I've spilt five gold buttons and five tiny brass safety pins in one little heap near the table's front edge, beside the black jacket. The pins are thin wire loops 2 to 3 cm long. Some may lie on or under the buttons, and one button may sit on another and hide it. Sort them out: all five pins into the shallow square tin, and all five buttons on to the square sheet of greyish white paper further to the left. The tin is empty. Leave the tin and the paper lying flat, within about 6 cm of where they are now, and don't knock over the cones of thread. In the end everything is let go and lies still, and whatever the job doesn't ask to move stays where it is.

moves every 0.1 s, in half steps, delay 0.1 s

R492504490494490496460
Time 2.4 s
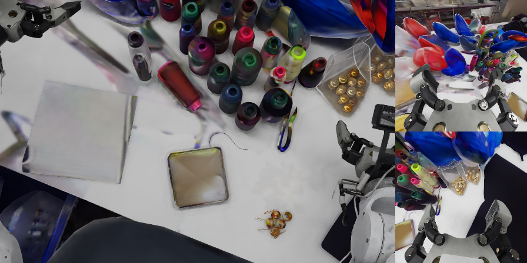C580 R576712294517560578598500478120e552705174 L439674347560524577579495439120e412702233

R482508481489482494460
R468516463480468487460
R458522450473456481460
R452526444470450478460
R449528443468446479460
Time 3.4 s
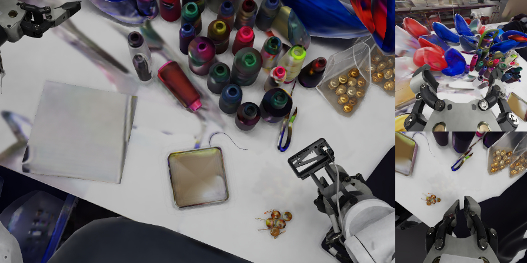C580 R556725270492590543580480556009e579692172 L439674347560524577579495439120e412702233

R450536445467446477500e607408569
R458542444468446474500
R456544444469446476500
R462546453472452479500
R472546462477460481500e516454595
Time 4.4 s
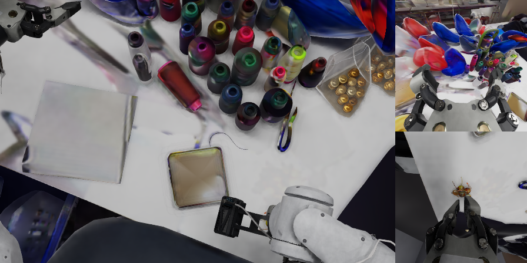C580 R538743251502600502524497597009e597672202 L439674347560524577579495439120e412702233

hold
hold
hold
R496504500499500498500
R492506501498500494500
R490508502497500493500e490492540
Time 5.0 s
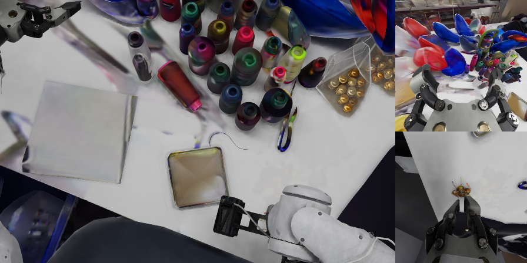C580 R537744251504600502525497597009e597671204 L439674347560524577579495439120e412702233

R491506504498500494500e497482540
R495504504499498492500
R493506505499498492500
R489508504499500492500
R495504504500500494500e494476539
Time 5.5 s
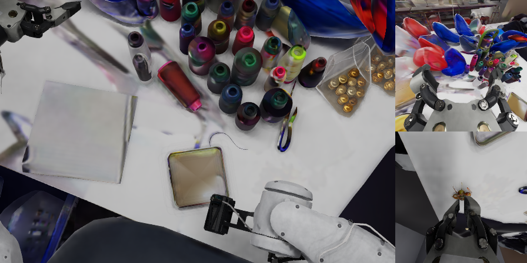C580 R535745251510600500525498597009e595670212 L439674347560524577579495439120e412702233

R494504502500498494500e494476539
R495506504499498492500
R491508504497498493500
R493508503497500493500
R492508501499500492500e481478544
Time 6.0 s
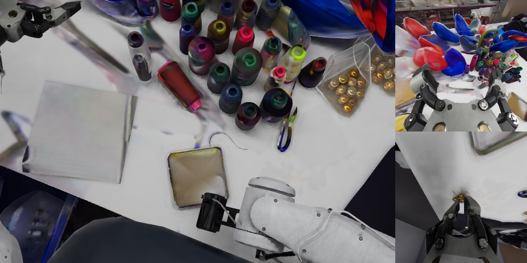C580 R533747252515599498524498597009e592667221 L439674347560524577579495439120e412702233

R494508502499500492500e483472543
R496508506499498492500
R495508504500500494500
R494508500499500496500e484480530
R496510500498500494500e482474535
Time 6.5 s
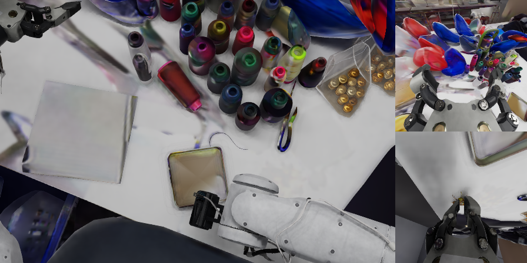C580 R530750252520598496525498597009e587663230 L439674347560524577579495439120e412702233

R500508506499498492500
R497512503
R500514500e489478522
R501512497e491468525
R506506504
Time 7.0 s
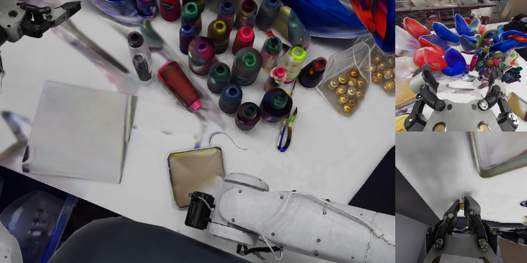C580 R529752252523597496524499597009e584659235 L439674347560524577579495439120e412702233

R503506503
R500508500e490476519
R499508498e486470523
R500500500
hold
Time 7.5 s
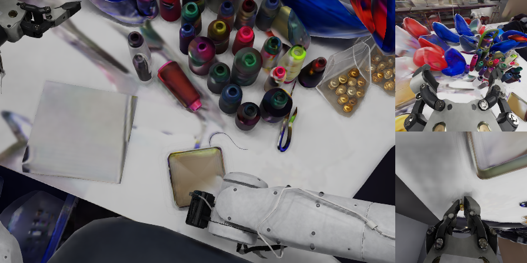C580 R530753253524597496524498597008e582654240 L439674347560524577579495439120e412702233

R500498500
hold
R501502497
R500506496
R500506496501500502492
R501504497501500502492e495488509
R499504492e493488509
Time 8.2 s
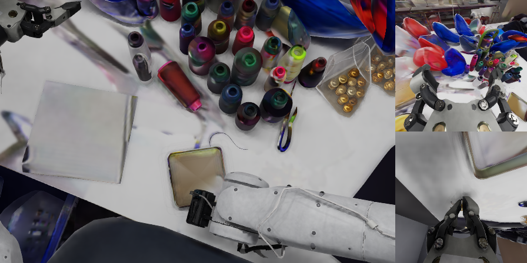C580 R530753254523597497524497597002e581653240 L439674347560524577579495439120e412702233

R499504492
R499504492
R499504492
R499494492
R499486492
R500472496503500512499
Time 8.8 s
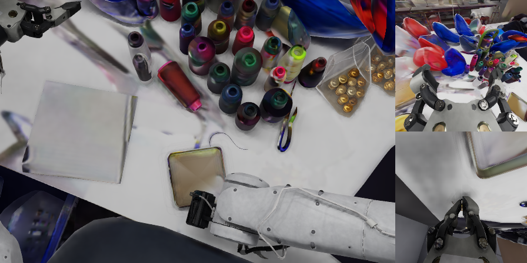C580 R530753253523597496524498597002e582651240 L439674347560524577579495439120e412702233

R498460501508500525499e549452467
R501466504509500529499e557456453
R506476500507500529499
R506490498505500517499
R506496498
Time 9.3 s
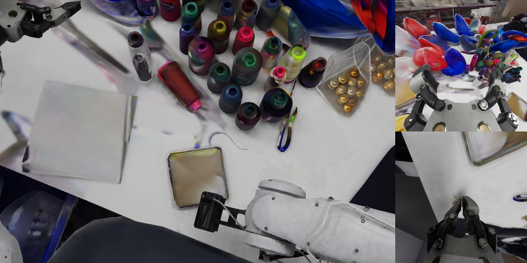C580 R530746253503600502525498597002e592644232 L439674347560524577579495439120e412702233

hold
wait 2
R484488509
R471478518
R434476546
R410480566
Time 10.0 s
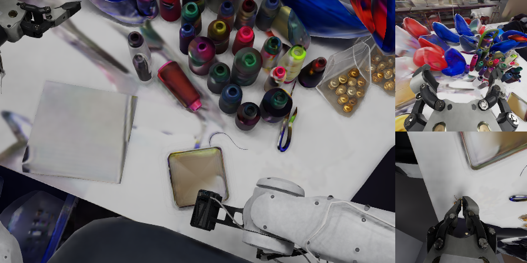C580 R526743255502600502525498597002e590644234 L439674347560524577579495439120e412702233

R390494574
R388506575
R406524561
R424536548e422544531
R456540524
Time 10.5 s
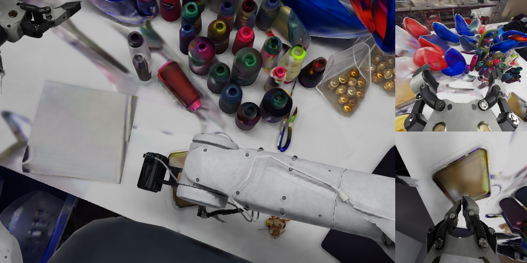C580 R501746273502600503524497597002e569649249 L439674347560524577579495439120e412702233

R477536512
R493524503497500499514
R499514498497500499508
R499506498
R499504498
